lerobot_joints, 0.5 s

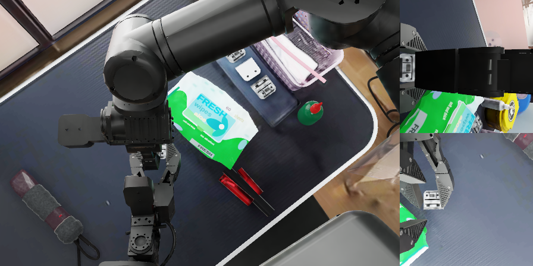R joints -94 -9 105 -84 -139 66 -43, 361 40 124, 1 0 -100, 86 -50 0, 59. L joints 24 22 -20 -136 8 45 0, 359 41 57, 71 -41 -58, -50 -86 0, 45. Camera 196 35 960, 15 -10 -98, -54 -84 0
{"right_j1.pos": -94.4, "right_j2.pos": -8.8, "right_j3.pos": 105.0, "right_j4.pos": -84.2, "right_j5.pos": -138.9, "right_j6.pos": 65.5, "right_j7.pos": -42.6, "right_grip.pos": 54, "left_j1.pos": 24.5, "left_j2.pos": 21.8, "left_j3.pos": -20.2, "left_j4.pos": -135.5, "left_j5.pos": 7.6, "left_j6.pos": 44.8, "left_j7.pos": 0.0, "left_grip.pos": 41}

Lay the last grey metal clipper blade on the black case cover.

{"right_j1.pos": -94.4, "right_j2.pos": -8.8, "right_j3.pos": 105.0, "right_j4.pos": -84.2, "right_j5.pos": -138.9, "right_j6.pos": 65.5, "right_j7.pos": -42.6, "right_grip.pos": 55, "left_j1.pos": 22.8, "left_j2.pos": 21.0, "left_j3.pos": -19.3, "left_j4.pos": -143.8, "left_j5.pos": 8.8, "left_j6.pos": 54.6, "left_j7.pos": 0.4, "left_grip.pos": 35}
